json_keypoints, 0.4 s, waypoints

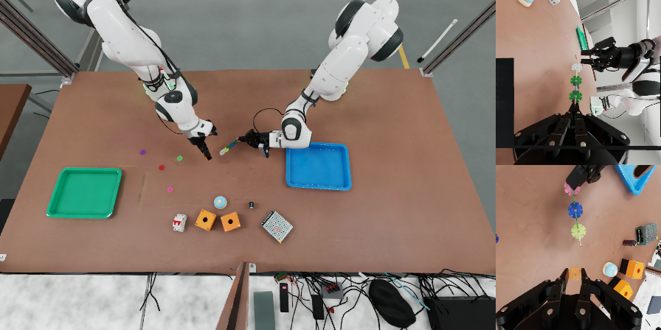R 467 -184 119, 31 22 -93, 77 51 38, 31. L 369 -21 106, -18 -94 -31, -28 -25 93, 2. Camera 848 29 1043, -34 -1 -94, 0 100 -1
{"right": {"points": [430.1, -209.8, 230.5, 447.6, -196.9, 109.8, 486.6, -170.8, 128.9]}, "left": {"points": [390.1, 91.6, 143.2, 365.7, -23.3, 116.6, 371.9, -17.8, 96.2]}}

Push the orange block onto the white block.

{"right": {"points": [434.9, -186.1, 227.0, 463.9, -161.6, 112.7, 477.9, -149.7, 120.6]}, "left": {"points": [390.2, 91.6, 143.2, 366.0, -23.1, 115.6, 371.6, -18.1, 97.1]}}
